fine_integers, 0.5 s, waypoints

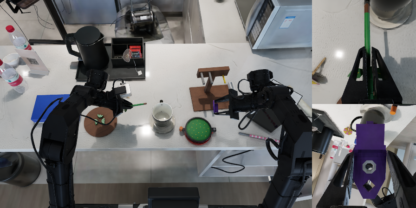R 393 -198 183, 20 69 -69, -97 3 -26, 42. L 430 140 124, 19 -68 -71, -97 -22 -6, 7. Camera 2 28 918, 48 1 -88, 1 -100 0
39346,-19800,18303,-17478,16136,4505,4152,42965,14019,12395,19803,-16221,8696,679

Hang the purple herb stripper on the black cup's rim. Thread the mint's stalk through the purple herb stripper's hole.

39488,-9742,16992,-16666,15979,7630,0,40842,7139,13319,17731,-18017,8377,532
